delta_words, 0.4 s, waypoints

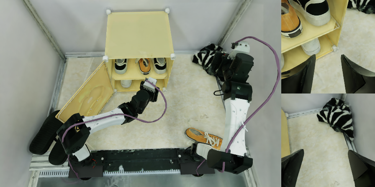R 386 622 485, 21 37 91, 97 1 -23, 85. L 69 778 452, 46 16 87, 89 -2 -46, 45. Camera 996, 0 88 47, 100 0 0

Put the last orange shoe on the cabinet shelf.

R right 0 open 1 L right 83 down 17 near 48 tipnear 1 cw 25 tipleft 4 open 20
